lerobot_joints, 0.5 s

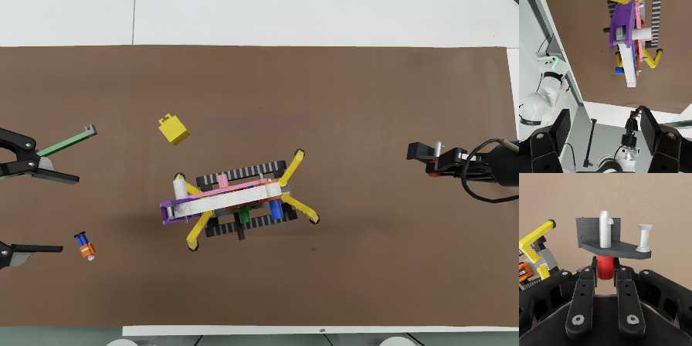R joints -4 -5 -1 -121 22 116 2, 530 -366 208, 5 34 -94, -26 -90 -34, 21. L joints 1 -11 -7 -94 -41 79 -99, 454 209 460, -16 -62 -77, 98 -5 -17, 70. Camera 462 0 748, 11 0 -99, 0 -100 0
{"right_j1.pos": -4.4, "right_j2.pos": -5.5, "right_j3.pos": -0.6, "right_j4.pos": -121.3, "right_j5.pos": 22.1, "right_j6.pos": 115.5, "right_j7.pos": 2.2, "right_grip.pos": 23, "left_j1.pos": 0.9, "left_j2.pos": -10.6, "left_j3.pos": -7.3, "left_j4.pos": -94.4, "left_j5.pos": -40.7, "left_j6.pos": 78.6, "left_j7.pos": -99.1, "left_grip.pos": 80}

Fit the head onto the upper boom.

{"right_j1.pos": -0.5, "right_j2.pos": -10.9, "right_j3.pos": 0.9, "right_j4.pos": -122.5, "right_j5.pos": 28.5, "right_j6.pos": 112.5, "right_j7.pos": -9.3, "right_grip.pos": 0, "left_j1.pos": -1.8, "left_j2.pos": -3.8, "left_j3.pos": -10.4, "left_j4.pos": -87.7, "left_j5.pos": -48.9, "left_j6.pos": 79.2, "left_j7.pos": -117.9, "left_grip.pos": 80}
